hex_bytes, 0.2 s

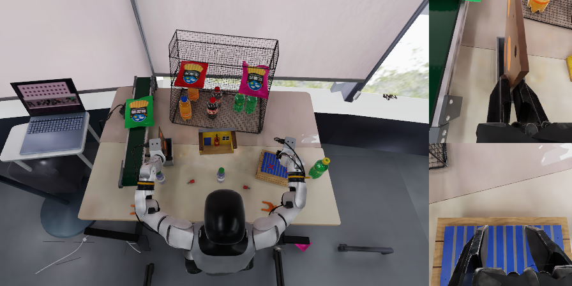R 350 1024 548, 17 82 55, 96 -1 -28, 42. L -232 1007 554, -2 65 76, 99 -7 9, 4. Camera 1126, 2 86 51, 100 -2 0

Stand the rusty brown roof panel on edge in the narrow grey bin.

8008008008008008007957F17F481A800800800FFF
